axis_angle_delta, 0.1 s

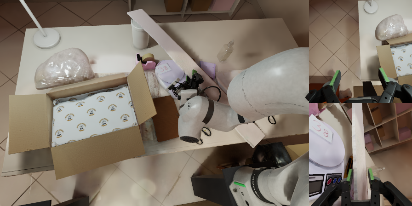R 511 -315 114, 91 -32 -25, 9 -44 89, 42. L 352 541 412, 49 1 -87, 1 -100 0, 91. Camera 109 -14 809, 37 -13 -92, -16 -98 8

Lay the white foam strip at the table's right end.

right position: -0.4 -0.6 2.2; rotation: 0.18 0.98 0.01 0.5; gripper: 1.5
